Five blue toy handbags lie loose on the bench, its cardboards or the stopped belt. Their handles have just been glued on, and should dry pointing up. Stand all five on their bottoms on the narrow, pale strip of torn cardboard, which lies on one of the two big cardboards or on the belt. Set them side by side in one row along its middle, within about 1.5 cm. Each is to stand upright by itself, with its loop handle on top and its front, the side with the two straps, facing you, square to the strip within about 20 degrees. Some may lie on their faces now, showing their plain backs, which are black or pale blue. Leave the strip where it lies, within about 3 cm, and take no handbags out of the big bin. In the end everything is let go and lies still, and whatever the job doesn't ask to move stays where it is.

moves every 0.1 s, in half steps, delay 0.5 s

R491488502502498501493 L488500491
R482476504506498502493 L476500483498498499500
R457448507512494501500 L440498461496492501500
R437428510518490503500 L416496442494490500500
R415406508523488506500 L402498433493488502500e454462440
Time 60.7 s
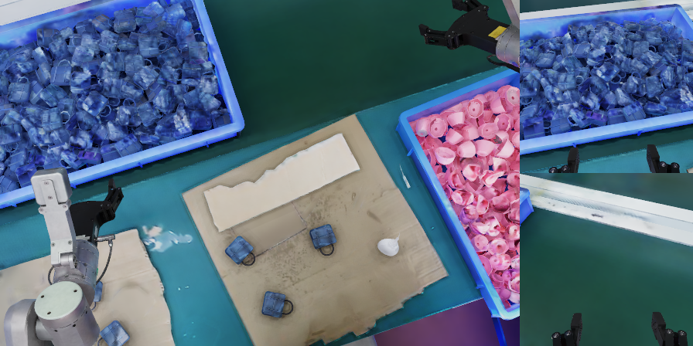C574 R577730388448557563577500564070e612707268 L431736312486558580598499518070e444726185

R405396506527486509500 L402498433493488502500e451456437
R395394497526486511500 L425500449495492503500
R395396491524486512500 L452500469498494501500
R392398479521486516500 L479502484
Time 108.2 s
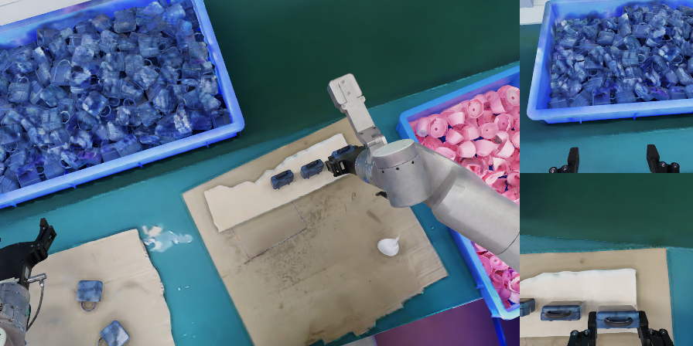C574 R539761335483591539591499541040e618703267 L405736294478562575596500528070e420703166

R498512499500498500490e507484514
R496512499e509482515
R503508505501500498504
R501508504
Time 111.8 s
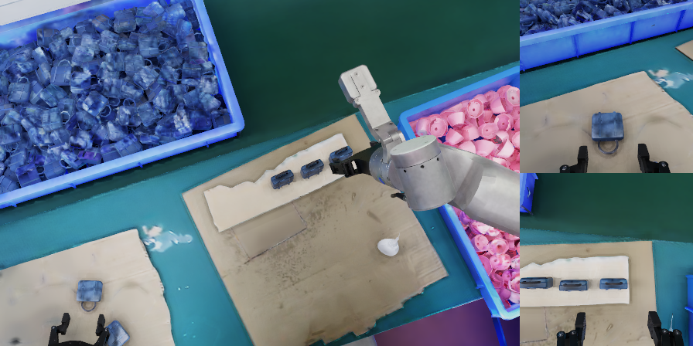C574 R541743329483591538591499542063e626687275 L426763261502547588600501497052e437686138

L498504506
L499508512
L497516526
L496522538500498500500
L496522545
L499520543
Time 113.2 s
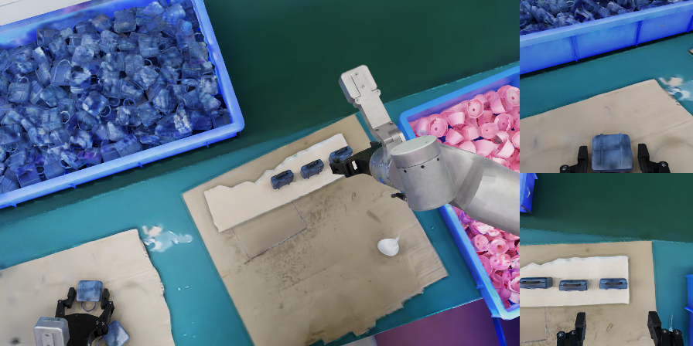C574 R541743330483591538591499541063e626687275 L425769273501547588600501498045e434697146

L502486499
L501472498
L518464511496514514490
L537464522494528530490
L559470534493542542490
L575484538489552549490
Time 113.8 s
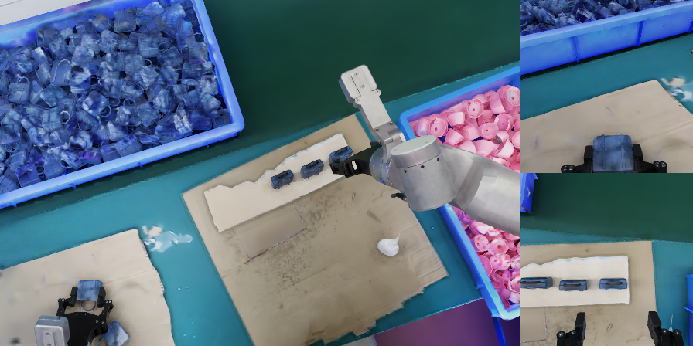C574 R541743330483591538591499541063e626687275 L426769273501547588600501499040e433697147

L577484543490556551490
L577482545490556551490
L577484545490556553490
L576480547492554552490
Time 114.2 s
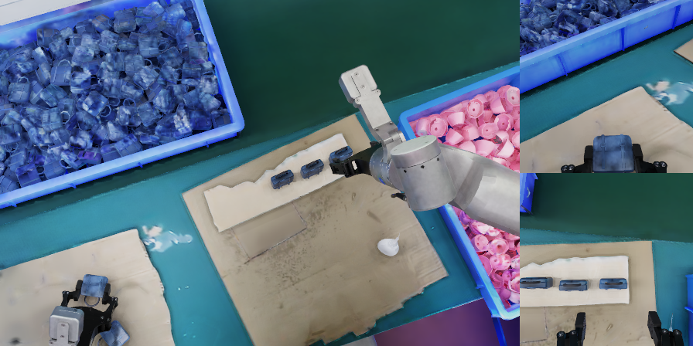C574 R541743330483591538591499541063e626687275 L432763276507552585596519481040e427693150

L576478549493554550490
L576478549493554550490
L577476554495554550490
L579476552493554550490
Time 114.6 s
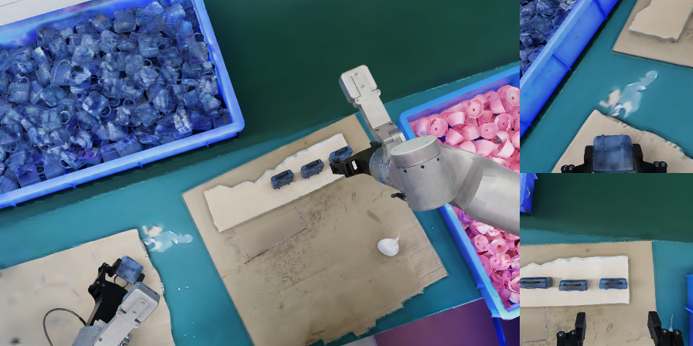C574 R541743330483591538591499541063e626687275 L448762283516565574567548443040e414693164

L579476554493552548490
L577478554493552548490
L578480550493554550490
L576482549493554550490
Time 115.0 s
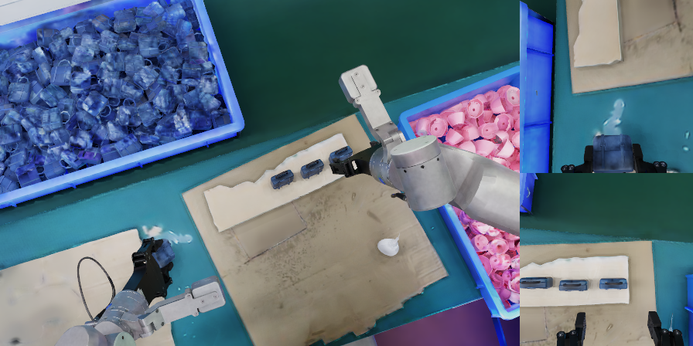C574 R541743330483591538591499541063e626687275 L462761291516578561518559421040e410699185

L576482549491554549490
L574482549491554549490e544370700
L566478555496554555490
L559476559497554557504
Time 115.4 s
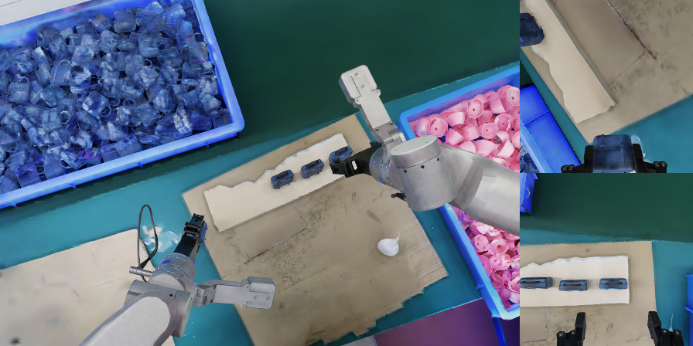C574 R541743330483591538591499541063e626687275 L477759299506586550466549420040e414702215

L551496551496546547500e609400604
L537512549498536537490e597440565
L515526531499518520490
L504530518500504506504
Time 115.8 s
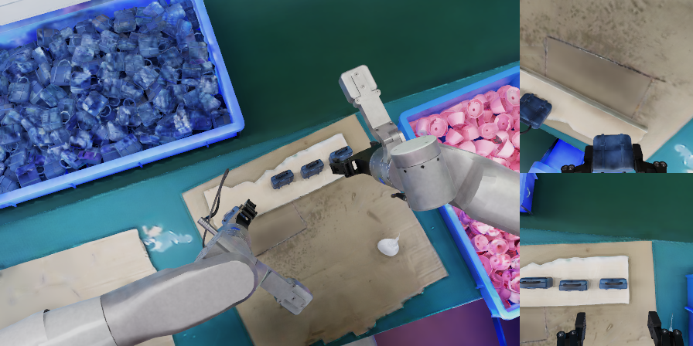C574 R541743330483591538591499541063e626687275 L493758306493590542425524438040e426689246

L497520505e511490507
L500508500500500500490e507484506
L499496504
hold
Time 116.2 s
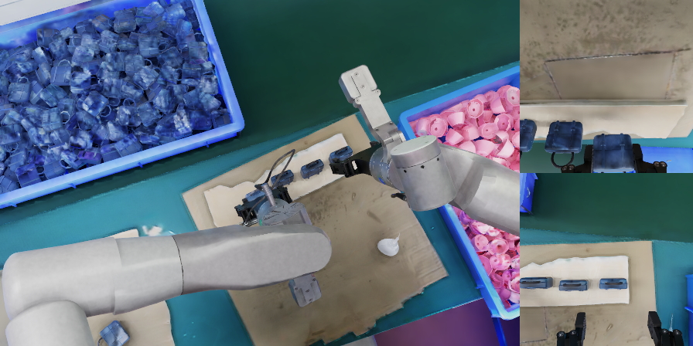C574 R541743330483591538591499541063e626687275 L501760314481588543409501459040e441673264

L501500498500502500504
hold
L500500500500500500490
hold
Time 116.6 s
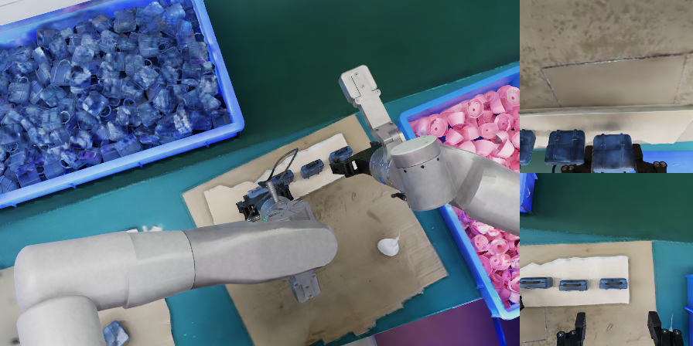C574 R541743330483591538591499541063e626687275 L500762315481588543409500458040e444672265

hold
L498502501500500500504
L494504500
L492506500500500500490
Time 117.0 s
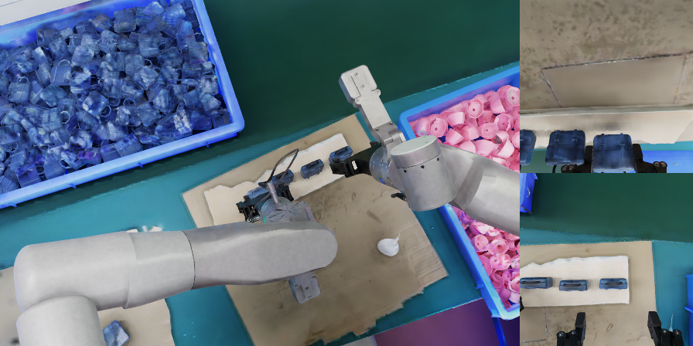C574 R541743330483591538591499541063e626687275 L500762315481588543409500459040e444672265

L490506497e507470506
L492508498500500500504e510466509
L492502506
L498506501500502500490
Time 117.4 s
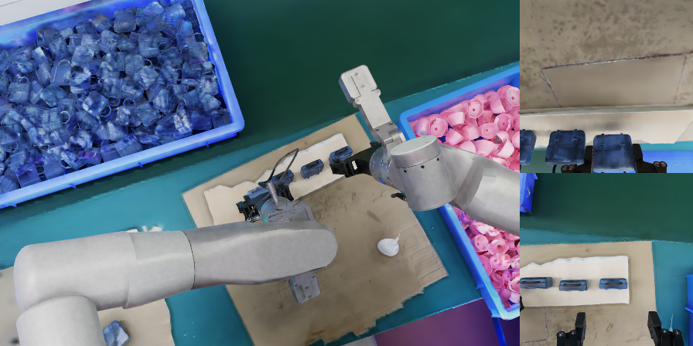C574 R541743330483591538591499541063e626687275 L500763315481588543409500459040e444671266

L500508500
L500510500500500500504e513488506
L500512500499500502490e515486506
L499506504499500502493
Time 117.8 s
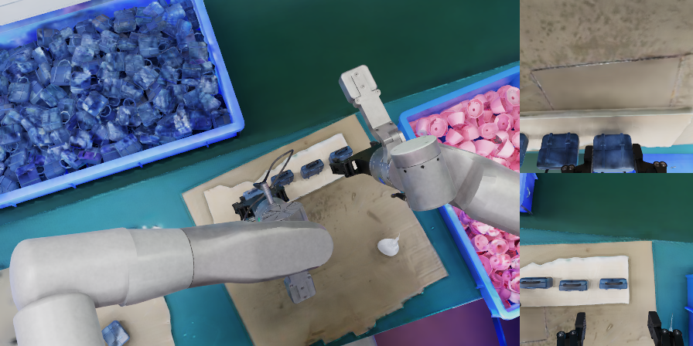C574 R541743330483591538591499542063e626687275 L498764315481588543409500459040e445668266

L500500500500500500494
L500500500500500500493
hold
hold
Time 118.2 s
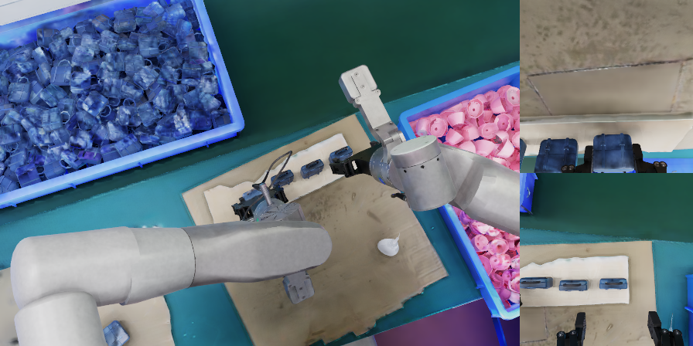C574 R541743330483591538591499542063e626687275 L498765315481588543409500459040e446667267

L500500500500500500514
L500500500500500500506
L502488494
L505474491
L495454472498492491500e477458494
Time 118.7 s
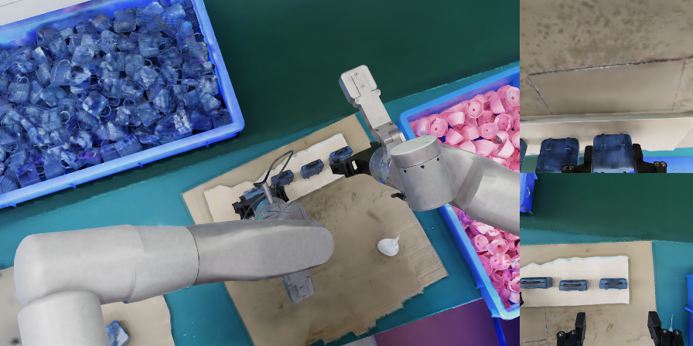C574 R541743330483591538591499542063e626687275 L499765315481588543409500459040e447666267

L485440457496484482500e452446485
L454458446496472470500
L433486434493460457500
L419502425490454452518
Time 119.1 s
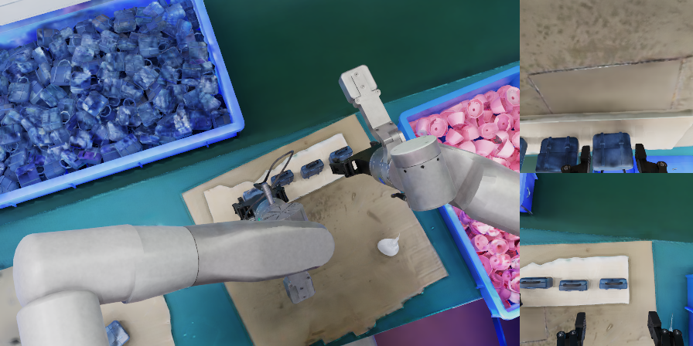C574 R541743330483591538591499542063e626687275 L499763314481588543409500459046e444664266

L419504423488452451518
L421504423488452451511
L421504425490454452500
L421504423490454454500
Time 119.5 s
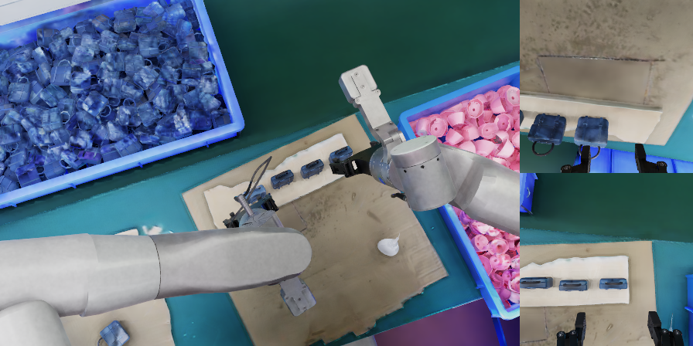C574 R541743330483591538591499542063e626687275 L491756303492593537420516442046e429660257

L417504424487454455500
L418502426490454454500
L416502428490452454500
L416504426489452456500
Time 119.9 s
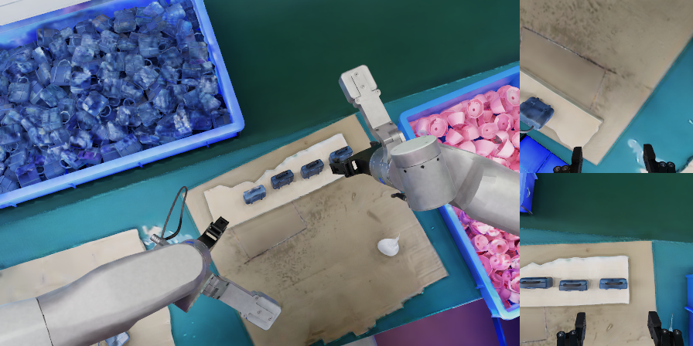C574 R541743330483591538591499542063e626687275 L476757288515594531453534419063e405665229

L413506429489454458500
L414508425489454458500
L412508427489452458500
L412510425487454457500
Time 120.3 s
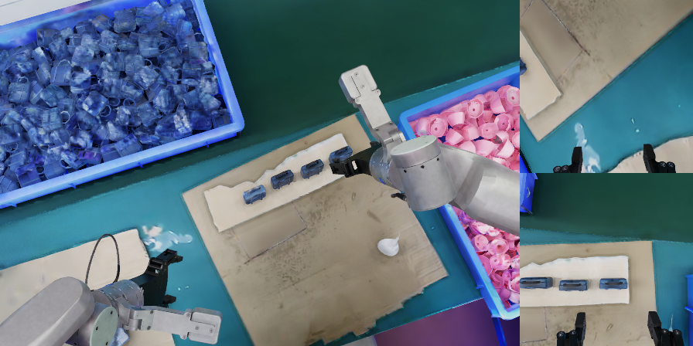C574 R541743330483591538591499542063e626687275 L462756274538587532494537407063e397664196

L412510425487454457500
L423514432487458461500
L432516436490464466500e500486500
L468524467494482482500e490496520
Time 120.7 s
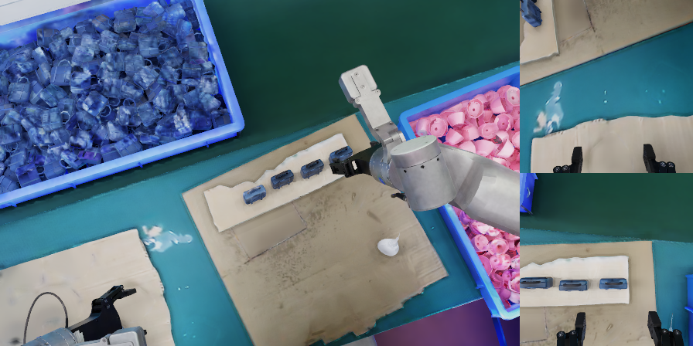C574 R541743330483591538591499542063e626687275 L446756260554574541535525410063e400659173

L499538487495496497500
L513520506
L507508498
hold
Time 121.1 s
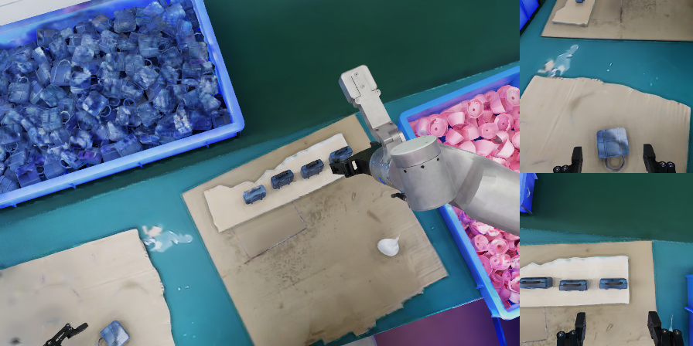C574 R541743330483591538591499542063e626687275 L431756248560559554565504424063e403656166

hold
hold
L505506503
L511510507
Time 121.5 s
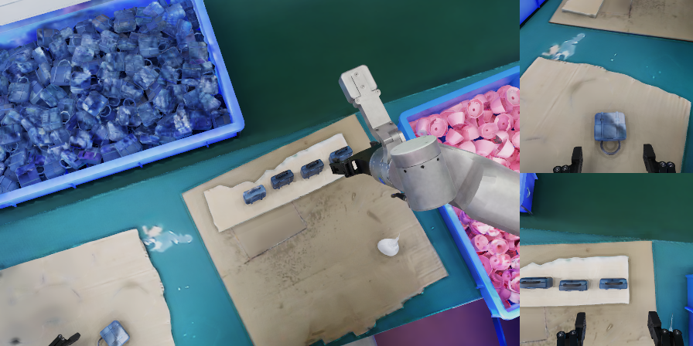C574 R541743330483591538591499542063e626687275 L430761247560559554567501425063e402656169

L519520515
L523530523498504499500
L529532524
L531532525
L524524517500502500490
L518516509498502499490
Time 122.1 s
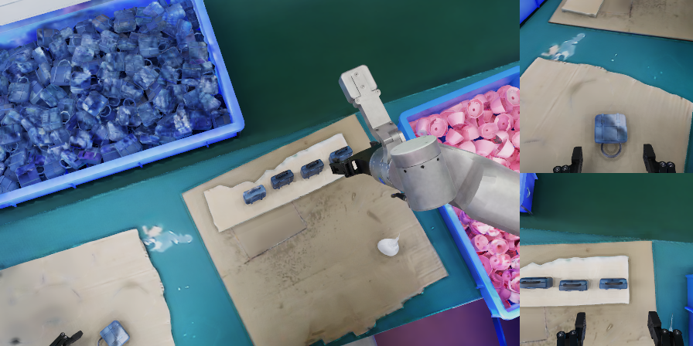C574 R541743330483591538591499542063e626687275 L432763249559559555567502426063e401658172

L507508504498500499473
L502504501500500500478
L500502500500500500487
L500500500500500500493
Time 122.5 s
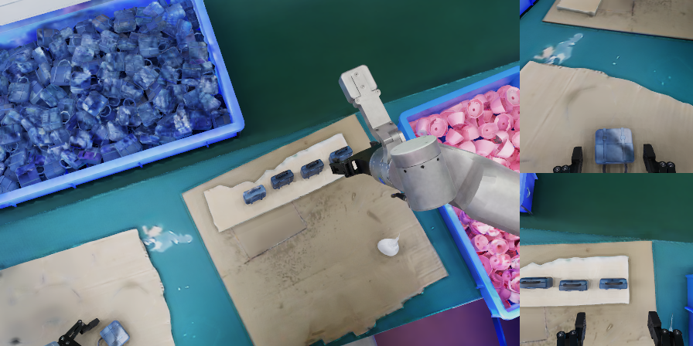C574 R541743330483591538591499542063e626687275 L437769254561559553565501424060e399661177

L500500500500500500493
L501502498500500500493
L500488500
L500474500
